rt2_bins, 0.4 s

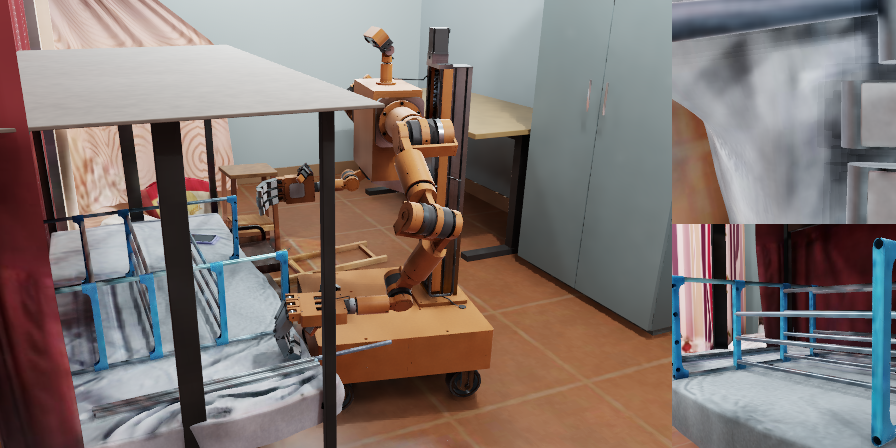R 321 -323 217, -5 99 12, -59 -12 80, 114, tips -131 -31 146, -225 -161 109, -204 -194 105, -174 -219 94. L 385 518 27, -10 -22 -97, 70 67 -23, 35, tips -135 62 127, -130 103 125, -106 129 124, -86 155 103. Base. Camera 586 2128 964, -17 -92 -34, -98 18 0

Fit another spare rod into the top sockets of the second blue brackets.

0 128 128 128 128 128 128 1 128 128 128 128 128 128 128 128 128 128 128 128 126 128 129 127 129 128 184 128 128 128 128 128 128 128 128 128 128 128 128 128 128 128
